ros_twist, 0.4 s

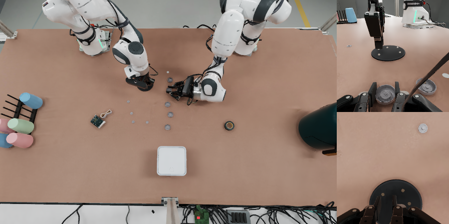R 306 -141 41, 0 -2 -100, -32 -95 2, 23. L 326 11 14, -29 -89 -35, -95 31 0, 35. Camera 855 22 1061, -33 -1 -94, -1 100 -1

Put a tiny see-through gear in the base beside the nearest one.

right_twist: {linear: {x: 0.006, y: 0.008, z: -0.028}, angular: {x: 0.00, y: 0.00, z: 0.00}}
right_gripper: {position: 0.024}
left_twist: {linear: {x: 0.000, y: 0.000, z: 0.000}, angular: {x: 0.00, y: 0.00, z: 0.00}}
left_gripper: {position: 0.000}
